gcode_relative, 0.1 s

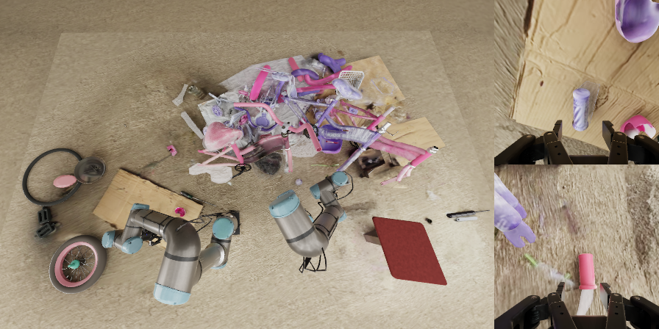R 209 -470 70, -9 -26 -96, -98 -15 14, 53. L -23 604 79, 0 -50 -87, 100 0 0, 60. Camera 94 113 1248, 25 -3 -97, -3 -100 2

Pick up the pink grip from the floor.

T1 G91 G1 X0.2 Y0.4 Z0.0 A0.0 B0.0 C0.0 S54.1
T2 G91 G1 X0.0 Y0.0 Z0.0 A0.0 B0.0 C0.0 S60.1
